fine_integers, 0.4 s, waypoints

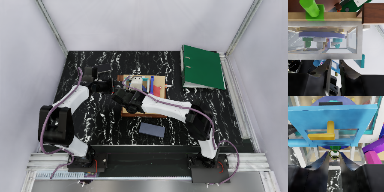R 289 61 143, 76 -4 -64, -5 -100 0, 20. L 345 125 181, 37 -73 -58, 82 -3 57, 16. Camera -178 10 968, 51 1 -86, 0 -100 -1
28932,6099,14327,28285,-770,13157,1972,34474,12482,18128,17613,13018,-1860,1570

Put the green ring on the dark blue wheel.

29075,6137,14163,28337,-675,13031,1408,34530,12582,18118,17749,12989,-1830,1584
